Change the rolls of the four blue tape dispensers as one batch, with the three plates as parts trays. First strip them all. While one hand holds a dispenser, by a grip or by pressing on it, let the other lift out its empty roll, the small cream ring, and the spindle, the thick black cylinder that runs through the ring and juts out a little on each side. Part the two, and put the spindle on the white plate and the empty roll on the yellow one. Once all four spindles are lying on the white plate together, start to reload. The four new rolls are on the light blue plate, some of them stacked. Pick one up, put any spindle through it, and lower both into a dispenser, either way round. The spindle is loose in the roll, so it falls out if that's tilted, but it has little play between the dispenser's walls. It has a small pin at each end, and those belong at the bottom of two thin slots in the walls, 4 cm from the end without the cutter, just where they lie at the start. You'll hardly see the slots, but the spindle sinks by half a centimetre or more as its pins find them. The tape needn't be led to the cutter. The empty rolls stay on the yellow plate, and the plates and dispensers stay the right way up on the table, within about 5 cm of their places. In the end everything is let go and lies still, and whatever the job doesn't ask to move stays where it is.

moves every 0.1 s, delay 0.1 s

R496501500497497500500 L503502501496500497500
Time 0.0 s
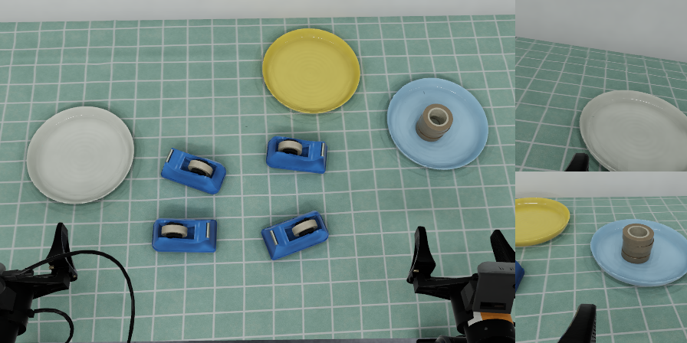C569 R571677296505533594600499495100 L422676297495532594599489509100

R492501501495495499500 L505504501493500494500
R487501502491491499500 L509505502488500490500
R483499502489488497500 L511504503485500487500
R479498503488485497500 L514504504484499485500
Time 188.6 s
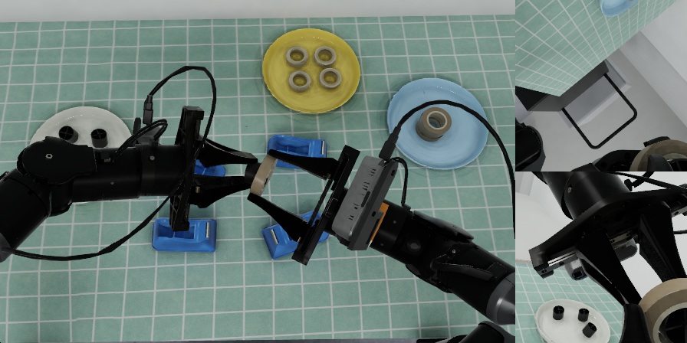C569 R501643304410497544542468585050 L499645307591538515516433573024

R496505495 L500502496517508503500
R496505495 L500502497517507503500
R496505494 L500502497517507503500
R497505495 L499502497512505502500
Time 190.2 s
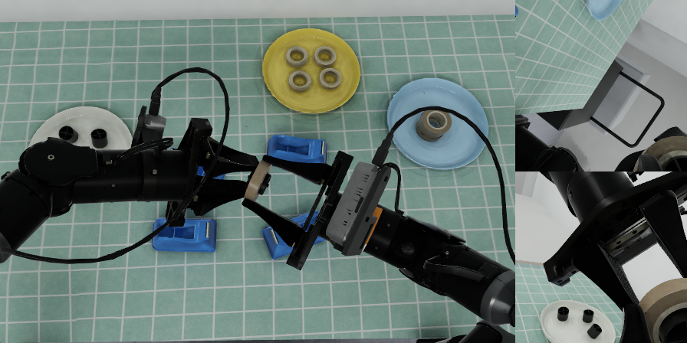C569 R500645303410497543542468585050 L500646305591539514527419553046

L496501507501498500510
L493501509501497501500
L492501510501496501500
L494501508501497501500
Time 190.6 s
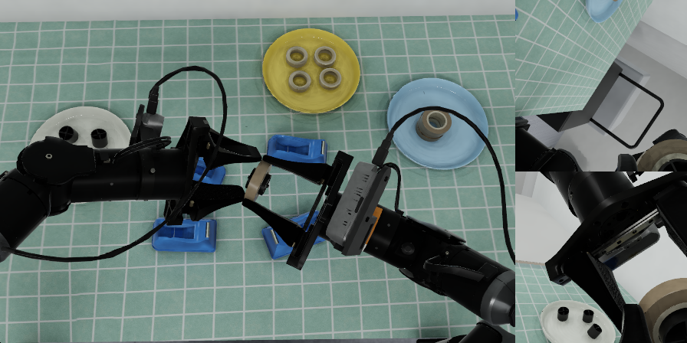C569 R500645303410497543542468585050 L498646307591540515526419552055

L494501508500497500500
L494501509500497501500
L493501509501497501500
L493502509501496501500
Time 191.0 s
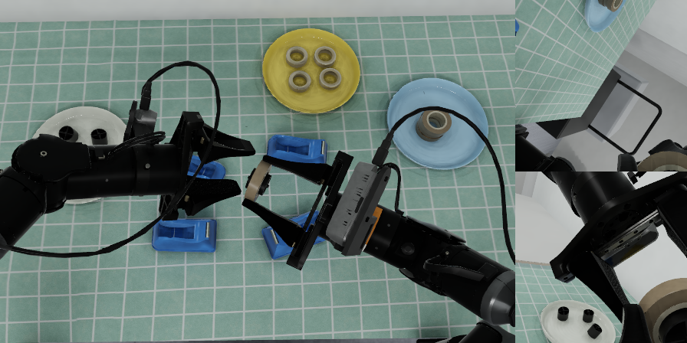C569 R500645303410497543542468585050 L497647309590540518526419553055

L495501507
L497500505
L498500504
L498500503
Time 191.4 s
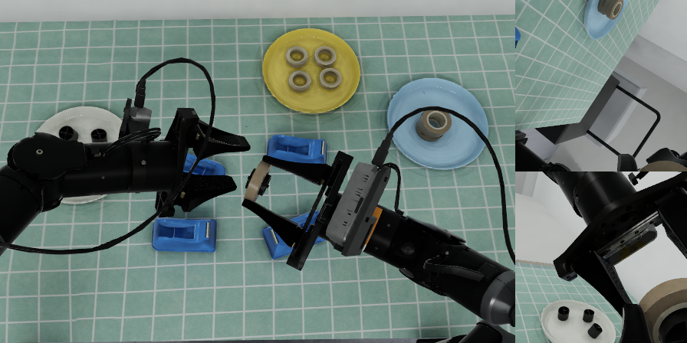C569 R500645303410497543542468585050 L496647310589541519525419553055

L498500504
L498500504
L498500504
L499500502
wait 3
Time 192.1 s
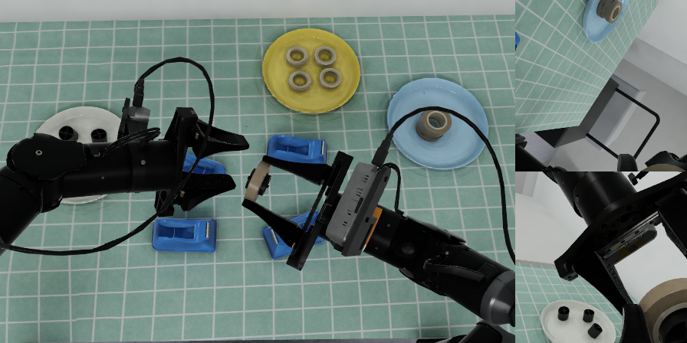C569 R500645303410497543542468585050 L495647311589541520525419553055

hold
L498498501503502502500
L496497502507503504500
L493496502513506508500
L492494502517508511500
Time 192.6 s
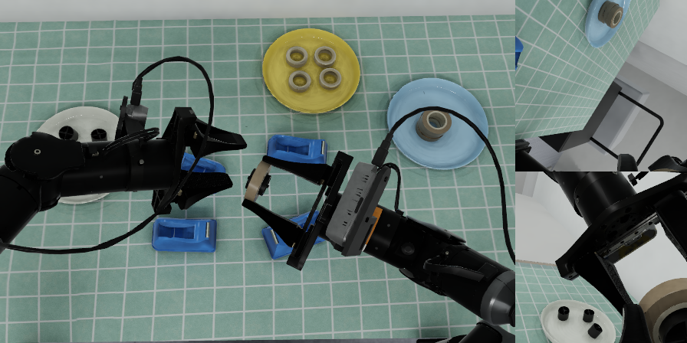C569 R500645303410497543542468585050 L493647312587544522531417546055

R497504502 L491493502519510512500
R493508505500502500500 L490494502519510513500
R489512509 L490495501519510514500
R487514512499504501500 L489495501519510514500
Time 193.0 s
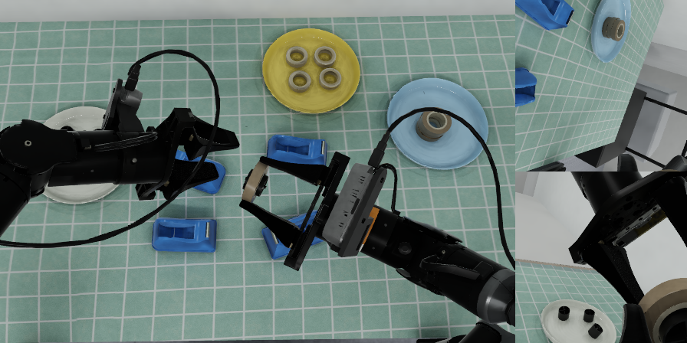C569 R498647304410497543542467585050 L490646313583551523545415527055

R486514514499504501500 L489495502518510515500
R485512515500504501500 L489495502518511515500
R484510517500504501500 L489496501517511515500
R483507518500504501500 L489496501517511515500
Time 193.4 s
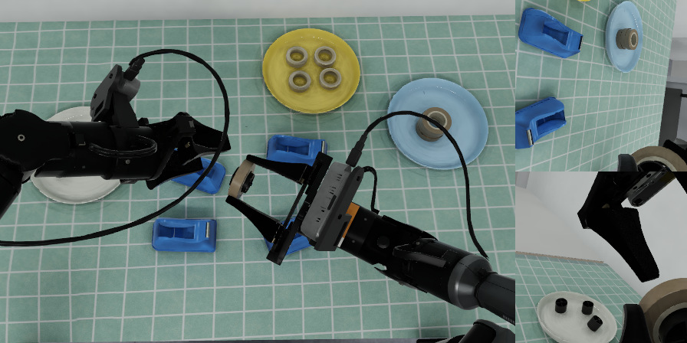C569 R493653308412499547545468584050 L486645313575561525562422503055

R483506518500504501500 L488496501517510516500
R483507518500504501500 L487496502517510516500
R483507518501504501500 L488497502517510516474
R483507518501504502500 L489497501516511516474
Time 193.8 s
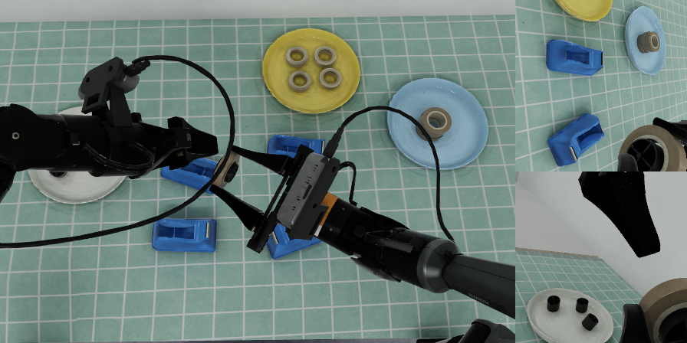C569 R488657313413500550547468582050 L482645314566569529574436483037

R483506518501504502500 L488497501516511517487
R483506518500505502500 L488497501515511517500
R482505518500505501500 L487497502515511517500
R482505519500504501500 L487497502515511517500
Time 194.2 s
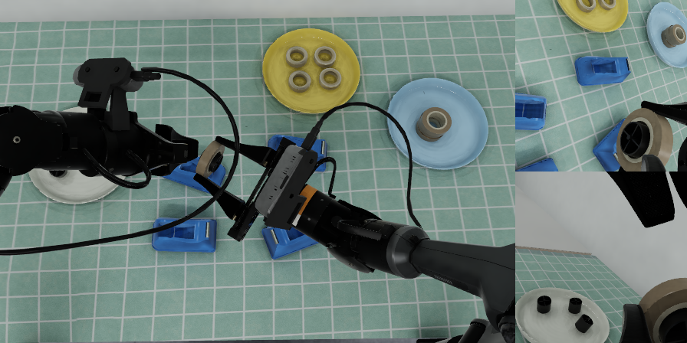C569 R483660317415500553550468580050 L478645315558575533581452466030

R482505519500504501500 L487498502514511518500
R482506518500504500500 L487498502514511518500
R482504517500504500500 L487498503513511518500
R483503516500504500500 L488499503512510517500
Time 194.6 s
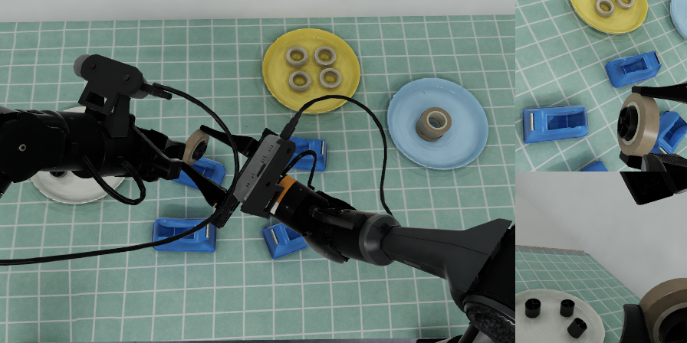C569 R477662322417499556553468578050 L473646315547580538583475451030

R487502513499503500500 L492498503509507513500
R492502508 L493501504508508514500
R495502505 L494502505508509515500
R497502503 L496502504506507512500
